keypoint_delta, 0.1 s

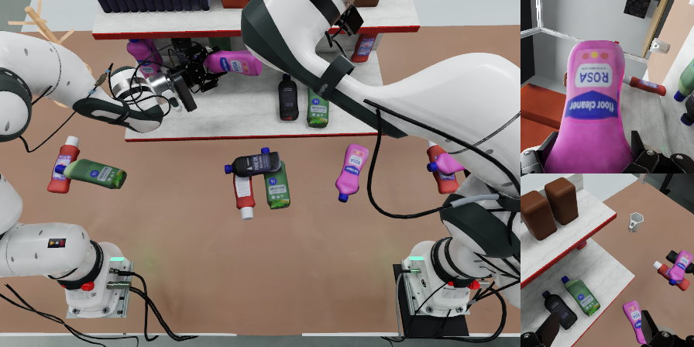R 152 488 528, 47 82 33, 70 -12 -70, 88. L -123 778 687, 89 -7 45, 19 95 -24, 79. Camera 1044, 0 93 36, 100 0 0

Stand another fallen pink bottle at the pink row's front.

R536495506481527453494504489 L471490501473505522515576494
